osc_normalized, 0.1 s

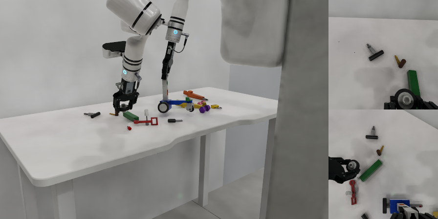R 401 10 150, 10 19 -98, 60 -80 -9, 18. L 393 208 61, 49 -14 -86, -11 -99 10, 43. Camera -465 763 318, 73 -63 -26, -65 -76 0

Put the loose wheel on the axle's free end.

[-0.018, -0.014, 0.011, -0.019, -0.005, 0.107, 1.00, -0.034, -0.028, 0.032, -0.103, 0.024, 0.048, 1.00]
